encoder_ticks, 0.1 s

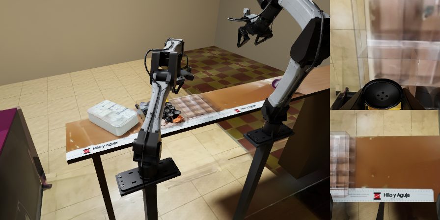R joints -13 76 99 -84 -7 -11, 272 -315 322, 49 2 -87, 0 -100 -2, 98. L joints -35 149 148 -83 0 54, 421 -24 72, 8 -5 -100, -100 -1 -8, 35. Camera -449 403 578, 77 -33 -55, -39 -92 0
1902,2914,3174,1088,1967,1927,98,1645,3749,3728,1103,2046,2665,35

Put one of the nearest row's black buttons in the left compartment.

1902,2914,3174,1088,1967,1927,98,1644,3795,3750,1088,2043,2664,25
